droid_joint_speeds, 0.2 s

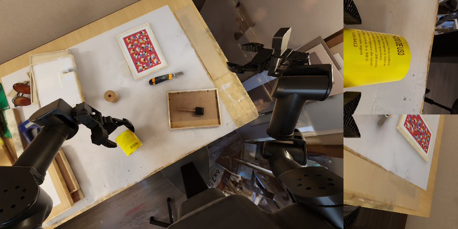R joints -2 -25 -30 -118 11 57 67, 482 -429 146, 75 32 -57, 40 -92 1, 105. L joints 92 146 48 -55 35 -66 -80, 335 219 48, -62 -18 -77, -28 96 0, 105. Camera 286 -19 701, 10 -5 -99, -42 -91 0

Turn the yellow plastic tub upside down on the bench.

[0.00, 0.00, 0.00, 0.00, 0.00, 0.00, 0.00, 0.00, 0.04, 0.00, 0.00, 0.01, -0.07, 0.00, 0.07, 0.00]
